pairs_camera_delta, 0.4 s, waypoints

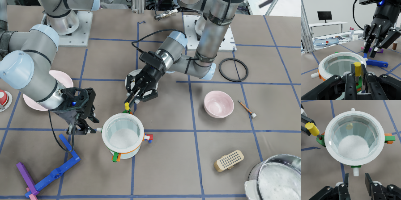R -188 85 719, 37 52 77, -16 85 -50, 34. L -72 10 741, -57 78 -26, -82 -52 25, 14. Camera 801, 5 -50 -86

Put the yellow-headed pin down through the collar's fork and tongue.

R: position x=+0 y=+0 z=-1 rotation rx=+0.0 ry=+0.4 rz=-0.3 grip=-1 | L: position x=+0 y=+4 z=+7 rotation rx=-0.4 ry=-0.8 rz=+0.0 grip=-14
